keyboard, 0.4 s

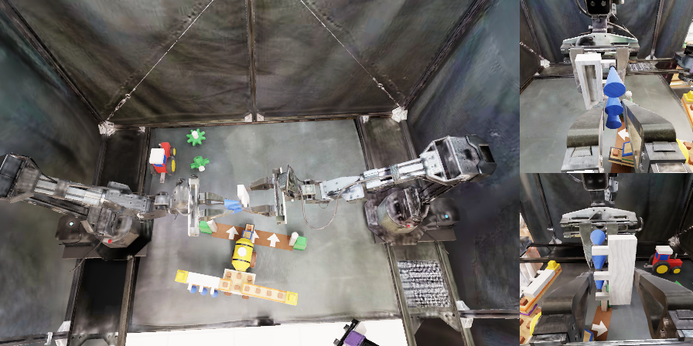R -42 778 279, -99 13 -5, -5 -1 100, 46. L -85 782 258, 99 14 4, 4 -1 -100, 19. Camera 1033, 0 91 42, 100 0 0

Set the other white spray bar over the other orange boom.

R> x45 L> z19
